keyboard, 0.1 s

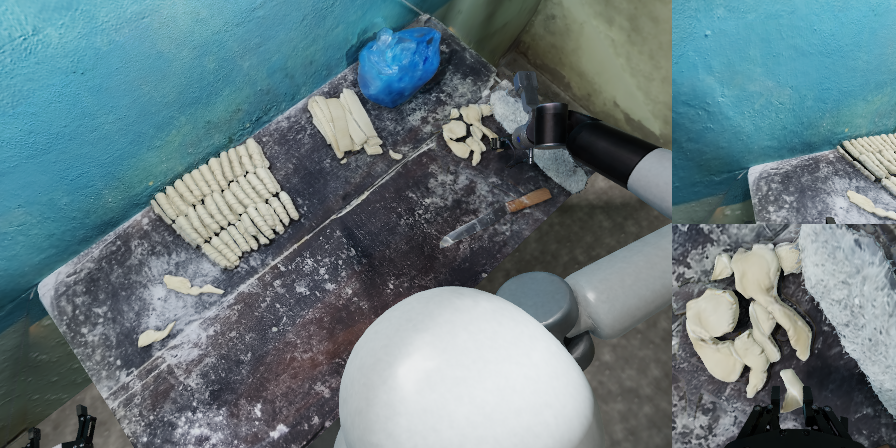R 420 944 583, 1 92 40, 100 0 -1, 21. L -453 772 -50, -43 28 86, 89 0 45, 69. Camera 1021, 0 93 37, 100 0 0

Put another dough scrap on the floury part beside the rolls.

R> a22 r5 s6 q3 x2
